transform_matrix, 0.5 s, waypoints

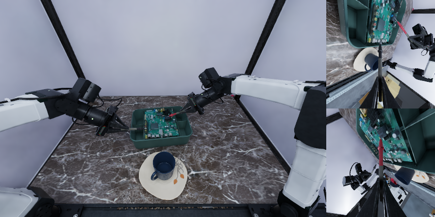R 354 -80 184, 0 79 -62, -51 -53 -68, 7. L 237 152 202, 7 -77 -63, 31 -59 75, 7. Camera -86 2 578, 76 1 -65, 0 -100 -1
right matrix: 0.863 -0.505 -0.003 0.354 -0.309 -0.532 0.788 -0.080 -0.400 -0.680 -0.615 0.184; gripper: 0.007
left matrix: 0.948 0.309 0.069 0.237 0.247 -0.586 -0.772 0.152 -0.198 0.749 -0.632 0.202; gripper: 0.007

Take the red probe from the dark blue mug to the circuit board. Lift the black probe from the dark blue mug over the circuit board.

right matrix: 0.864 -0.504 -0.002 0.354 -0.308 -0.532 0.789 -0.079 -0.399 -0.681 -0.615 0.184; gripper: 0.000
left matrix: 0.923 0.386 0.003 0.238 0.261 -0.619 -0.741 0.153 -0.284 0.684 -0.672 0.166; gripper: 0.000
